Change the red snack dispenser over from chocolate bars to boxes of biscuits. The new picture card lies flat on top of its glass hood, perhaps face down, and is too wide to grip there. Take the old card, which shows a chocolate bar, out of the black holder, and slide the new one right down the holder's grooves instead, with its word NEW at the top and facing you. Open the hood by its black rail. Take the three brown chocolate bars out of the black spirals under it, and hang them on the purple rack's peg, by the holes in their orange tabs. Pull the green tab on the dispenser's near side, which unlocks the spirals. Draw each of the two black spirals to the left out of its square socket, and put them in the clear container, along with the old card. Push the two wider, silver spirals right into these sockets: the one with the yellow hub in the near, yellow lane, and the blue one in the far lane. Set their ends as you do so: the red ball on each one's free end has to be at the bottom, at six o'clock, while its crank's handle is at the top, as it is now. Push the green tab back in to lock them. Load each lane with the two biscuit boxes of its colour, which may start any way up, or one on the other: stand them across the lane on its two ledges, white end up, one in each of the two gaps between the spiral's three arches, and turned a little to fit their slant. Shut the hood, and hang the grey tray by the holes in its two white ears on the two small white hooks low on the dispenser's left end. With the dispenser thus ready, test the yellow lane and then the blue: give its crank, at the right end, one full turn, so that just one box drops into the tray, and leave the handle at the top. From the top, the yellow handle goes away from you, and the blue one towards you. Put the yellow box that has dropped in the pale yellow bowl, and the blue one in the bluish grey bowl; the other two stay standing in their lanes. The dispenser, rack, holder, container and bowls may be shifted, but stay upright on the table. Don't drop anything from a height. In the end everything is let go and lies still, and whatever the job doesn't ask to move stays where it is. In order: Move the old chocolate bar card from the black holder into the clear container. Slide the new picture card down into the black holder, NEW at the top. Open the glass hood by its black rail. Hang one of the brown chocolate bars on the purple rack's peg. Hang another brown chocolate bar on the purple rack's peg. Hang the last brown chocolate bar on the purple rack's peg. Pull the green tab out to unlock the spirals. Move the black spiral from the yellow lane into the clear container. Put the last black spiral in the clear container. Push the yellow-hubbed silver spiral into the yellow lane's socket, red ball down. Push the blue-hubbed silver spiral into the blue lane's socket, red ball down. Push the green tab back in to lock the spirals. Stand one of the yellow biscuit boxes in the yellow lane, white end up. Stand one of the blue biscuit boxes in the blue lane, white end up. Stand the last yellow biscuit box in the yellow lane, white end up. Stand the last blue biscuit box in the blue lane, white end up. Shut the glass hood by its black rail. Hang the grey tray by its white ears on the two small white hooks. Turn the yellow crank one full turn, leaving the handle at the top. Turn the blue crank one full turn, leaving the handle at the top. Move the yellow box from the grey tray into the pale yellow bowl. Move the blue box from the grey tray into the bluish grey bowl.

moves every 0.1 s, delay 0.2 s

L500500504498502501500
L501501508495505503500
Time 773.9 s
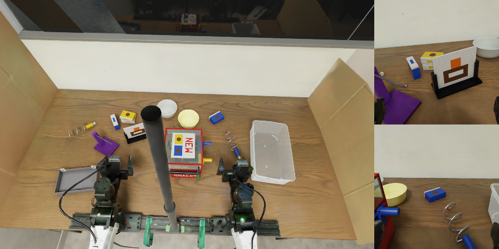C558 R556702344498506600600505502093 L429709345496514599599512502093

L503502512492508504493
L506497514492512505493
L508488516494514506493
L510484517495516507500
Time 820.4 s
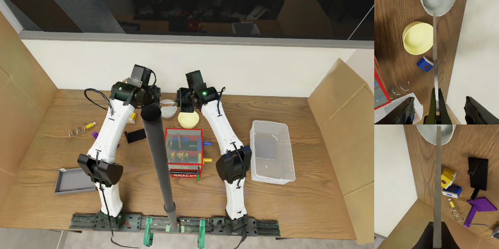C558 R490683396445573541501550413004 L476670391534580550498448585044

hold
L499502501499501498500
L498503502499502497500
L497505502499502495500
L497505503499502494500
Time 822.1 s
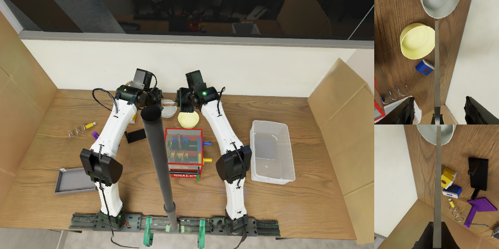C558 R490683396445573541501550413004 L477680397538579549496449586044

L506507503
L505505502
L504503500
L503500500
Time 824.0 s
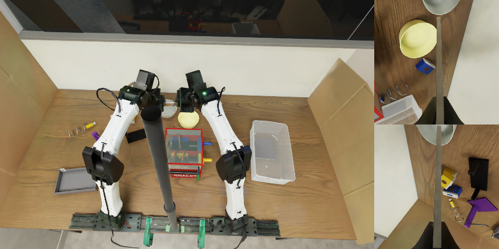C558 R490683396445573541501550413004 L479682398540578548497449586004

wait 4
R500501500500500500531
R500500500500500500531
R500501500500500500519 L499498501
L499496500
L499495500
L499495500
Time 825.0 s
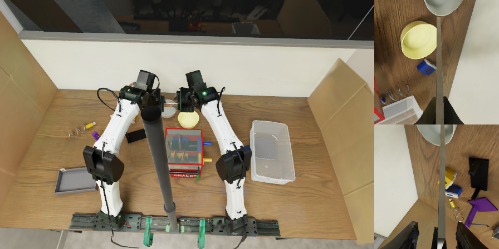C558 R490683396445573542501550414034 L479683398539579547497450587004

R505495496 L499495500
R510489492 L499496500
R516481488 L499496500
R521470485 L500497500
R523461485504499501500 L500497500
R523455486506499502500 L500497500
R516463489507498502500 L492501498499498499497
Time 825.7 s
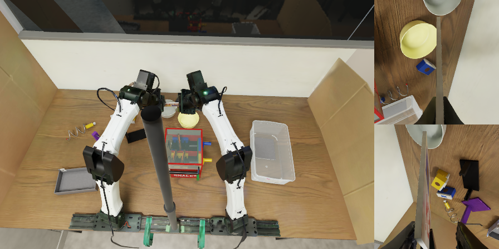C558 R494682393447576538501545411034 L479683398540579547497450587004

R509474492505498502500 L485505497496497498497
R506484494503498501500 L470514493491495497497
R506488495503498501500 L457521490486492495497
R505489496503498501500 L444530487482490494497
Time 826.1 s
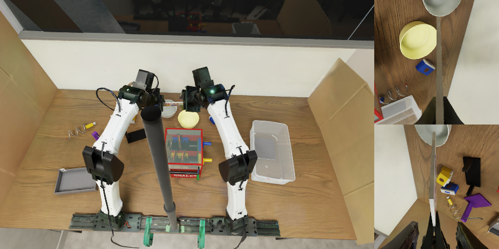C558 R496675391447574540501548412034 L476683398539580546494452588004

R505489496 L439534484479490492497
R505490496 L436538483478490491497
R503492496 L437542485477490490497
R502495497 L445545488478492491497
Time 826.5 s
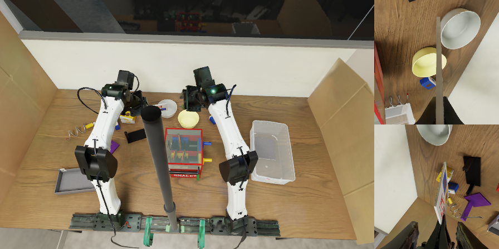C558 R497673391446573541502550413034 L450691394537587534475474593004

R501499498 L452542491480494491497
R500503500 L466530496488497493497
R500503500 L476523498493499494497
R500503500 L490522499496501495497
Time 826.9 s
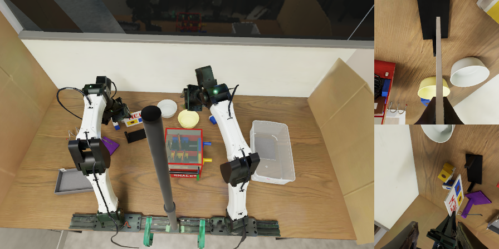C558 R497672390445572542502551414034 L433703392539590519464496593004

R500503501 L498525499497502496497
R500503501 L502522498497502497497
R500503501 L503520494495502497497
R500502501 L503515494496501497497
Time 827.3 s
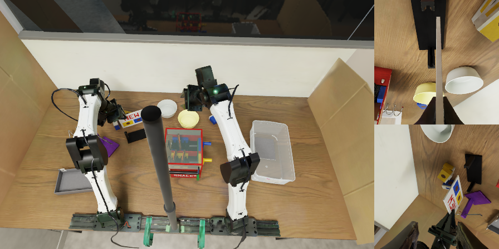C558 R497672390445573542502551414034 L431706393540589520463496593004

R500503501 L503514495496501497497
R500502501 L503514494496501497497
R500503501 L503513494496501497497
R500503501 L502511496497501498497
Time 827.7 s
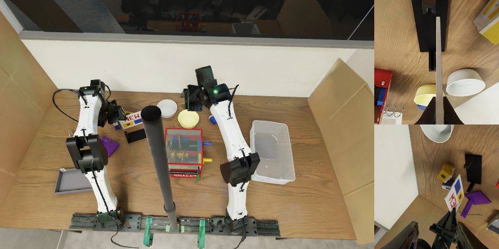C558 R497672390445573542502551414034 L431707392541589519463497593004

R500502501 L501506498
R500503501 L500505499
R500502501 L499504500
R500503501 L499503500
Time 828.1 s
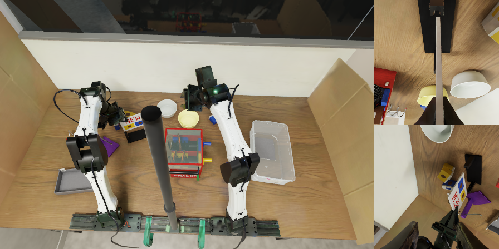C558 R497672390445573542502551414034 L432708391542589517464499593004

R500502501 L499502500
R500502501
R500502501
R500502501
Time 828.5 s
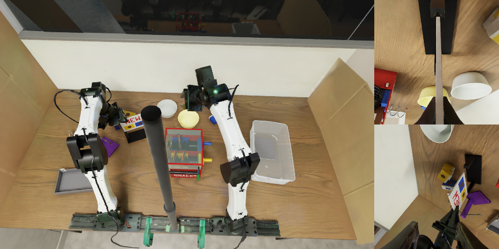C558 R498672390445573541502551414034 L431709391543589516464500593004

L500501500501500498497
R500502501 L500503500501500497497
L501503499502500496497
L501501500503501496497
L502498499503501497497
L503496499
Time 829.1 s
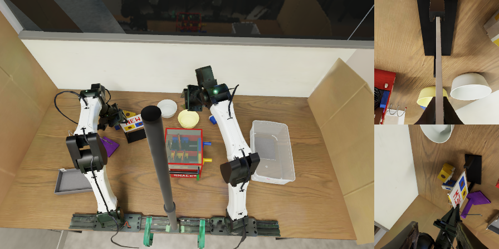C558 R498672390445573541502551414034 L431712391546587517464501593004

L503496499
L503496499
L503496499
L503496499
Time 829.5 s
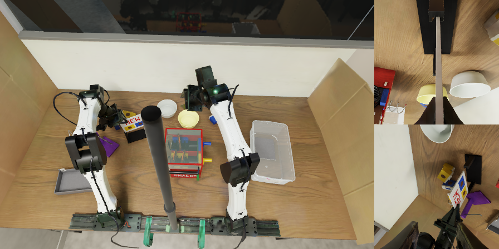C558 R498672390445573541502551414034 L431711391547586518464500593004

L502496499
L501496499
L501497499
L501497499
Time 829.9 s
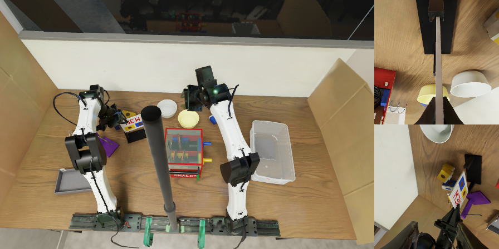C558 R498672390445573541502551414034 L431711391547586518464500593004

L501497500
L500497500
L500497500
L500497500
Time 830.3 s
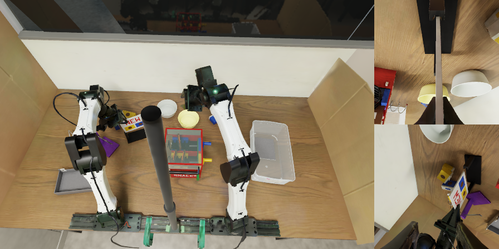C558 R498672390445573541502551414034 L431711391547586518465499593004

L500497500
L500497500
L500497500
L500497500
L500498500
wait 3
L500501501
L500503501
L501505500
L501507500
L500508499
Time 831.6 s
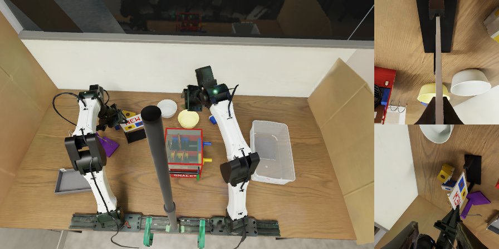C558 R498672390445573541502551414034 L431711391547586519465499593004

L499507499
L497507499
L495507498
L496507498
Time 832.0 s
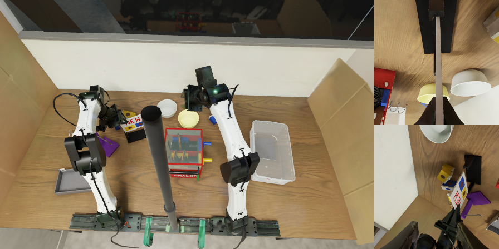C558 R498672390445573541502551414034 L431711391547586519464498593004

L498507499
L498507499
L498507499
L498507499
L498507499
L498507499
L498507499
L498507499
L498507499
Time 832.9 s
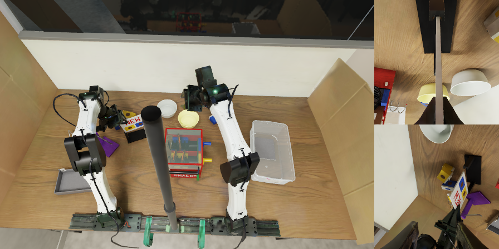C558 R498672390445573541502551414034 L431711391547586520464498593004

L498507499
L499507499
L499507499
L499507499
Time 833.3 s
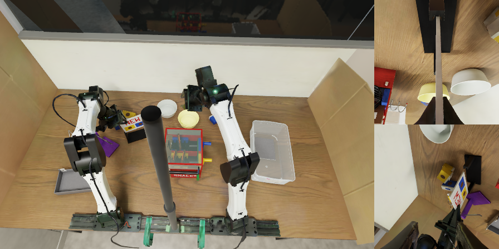C558 R498672390445573541502551414034 L431711391548585520465498594004

L499507499
L499506499
L499506499
L499501500
L499497500
L499491501500500500497
L499486503
L499483507503500500497
L499483508505500500497
L499485509505500500497
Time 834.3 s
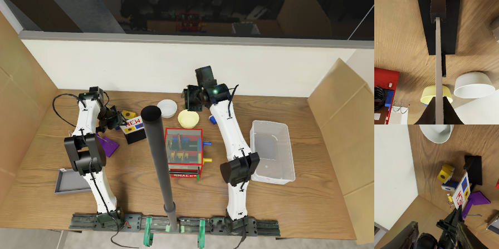C558 R498672390445573541502551414034 L431712389548586517465501594004

L500487507504499500497
L500487507504499500497
L500487507504499500497
L500487507504500500497
L500490504
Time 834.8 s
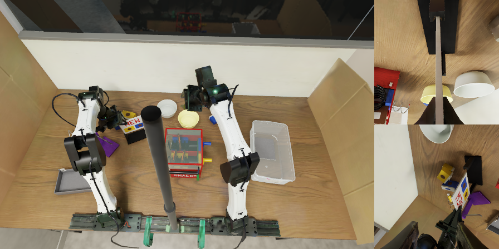C558 R498672390445573541502551414034 L430710390547586519465499594004

L501494502
L501498500
L501498501
L501498500
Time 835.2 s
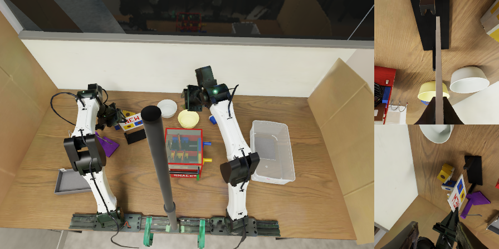C558 R498672390445573541502551414034 L430709391547586520465497594004

L501498500
hold
hold
hold
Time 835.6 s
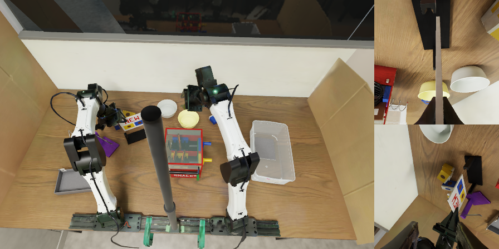C558 R498672390445573541502551414034 L431708391547586520465497594004

hold
L501502499499498500497
L502504498499496500497
L503506496498495500497
L504509492497494500497
L503504492498496500497
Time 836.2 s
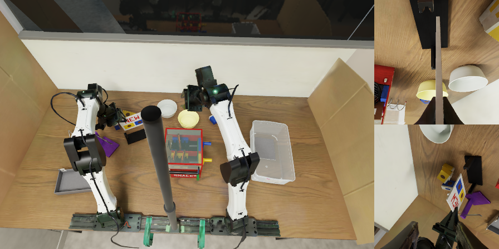C558 R498672390445573541502551414034 L430710392547586521463498593004

L502499493499497501497
L502497494
L502498494
L501498494
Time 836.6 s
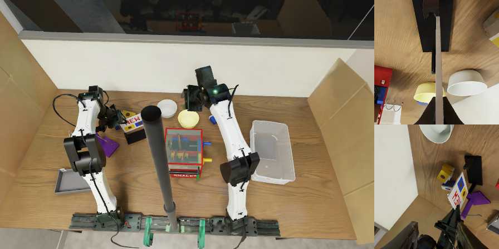C558 R498672390445573541502551414034 L431711391547586521460500592004

L501498494
L501497496
L501499498
hold
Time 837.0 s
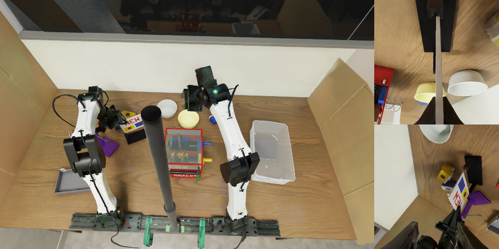C558 R498672390445573541502551414034 L431710390546586522459499591004

L501502500
hold
hold
hold
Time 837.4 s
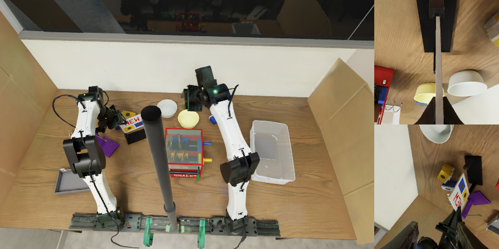C558 R498672390445573541502551414034 L431710390546586521459499591004

hold
L501501500
L501502500
L502502500
L502502500
L502501500
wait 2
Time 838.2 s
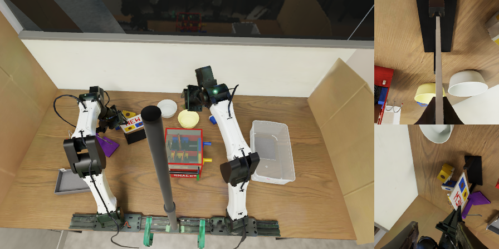C558 R498672390445573541502551414034 L431711390546586521460499591004

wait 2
L500503499
L500504499
L500505499
L499504500500501499497
